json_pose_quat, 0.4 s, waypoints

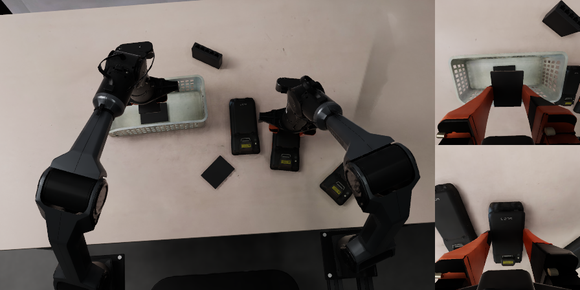R 313 -196 44, -1 0 -100, -20 -98 0, 59. L 401 142 125, 13 -5 -99, -1 -100 5, 52. Camera 2 17 1105, 26 -3 -96, -10 -99 0
{"right": {"position": [0.313, -0.196, 0.044], "rotation": [0.001, 0.995, -0.098, -0.003], "gripper": 0.059}, "left": {"position": [0.401, 0.142, 0.125], "rotation": [0.024, 0.998, -0.003, 0.065], "gripper": 0.052}}

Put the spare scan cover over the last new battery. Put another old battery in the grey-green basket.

{"right": {"position": [0.313, -0.196, 0.046], "rotation": [-0.001, 0.995, -0.100, -0.005], "gripper": 0.039}, "left": {"position": [0.400, 0.142, 0.107], "rotation": [0.015, 0.999, 0.006, 0.039], "gripper": 0.032}}
